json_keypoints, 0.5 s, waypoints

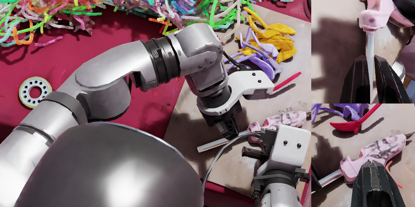R 243 -161 41, 78 12 -62, 15 -99 0, 0. L 221 -93 29, -30 -51 -81, -62 -54 57, 9. Camera 64 -12 775, 21 8 -97, 35 -94 0
{"right": {"points": [150.0, -175.2, 114.9, 241.8, -151.5, 40.8, 244.7, -171.3, 40.8]}, "left": {"points": [257.2, -32.5, 125.6, 211.9, -101.2, 37.2, 229.7, -85.7, 20.7]}}

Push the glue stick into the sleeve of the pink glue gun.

{"right": {"points": [138.7, -176.0, 103.6, 221.2, -152.9, 19.1, 224.1, -172.7, 18.8]}, "left": {"points": [259.3, -34.6, 125.5, 217.8, -101.8, 34.6, 230.3, -91.2, 23.2]}}
